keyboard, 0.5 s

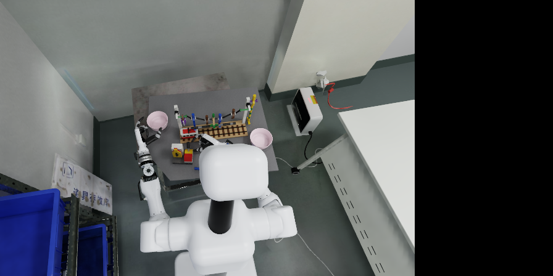R -97 1040 530, -98 0 -21, -21 0 98, 44, tips -40 119 191, -44 179 207, -50 121 152, -70 125 143, -91 131 136. L -312 983 632, 53 -31 79, -85 -17 50, 100, tips 19 64 198, 18 194 209, 33 118 159, 55 122 155, 77 127 151. Camera 1124, -2 88 48, 100 2 0

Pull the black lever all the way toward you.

R> a17 r10 s21 x3
